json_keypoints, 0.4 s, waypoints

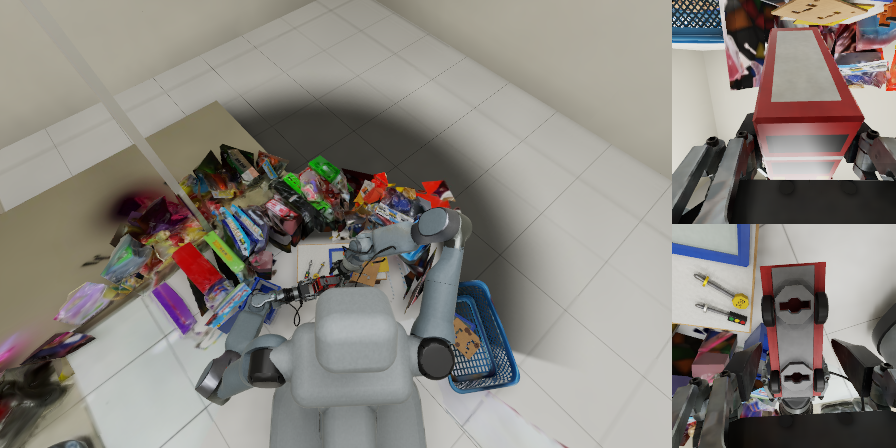R 355 41 295, -14 44 -89, -96 -28 1, 67. L 347 71 266, 27 -96 -10, 96 28 -1, 50. Camera -85 35 1647, 47 -1 -88, -3 -100 -1
{"right": {"points": [371.7, -11.5, 401.7, 396.7, 53.2, 294.6, 313.5, 29.1, 295.7]}, "left": {"points": [314.2, 186.2, 277.9, 380.9, 81.1, 265.9, 313.5, 61.7, 266.4]}}

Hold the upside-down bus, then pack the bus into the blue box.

{"right": {"points": [394.6, -52.6, 469.8, 424.5, 5.3, 360.0, 339.5, -13.5, 361.4]}, "left": {"points": [314.4, 186.1, 278.3, 361.1, 75.3, 266.4, 333.7, 67.4, 266.7]}}
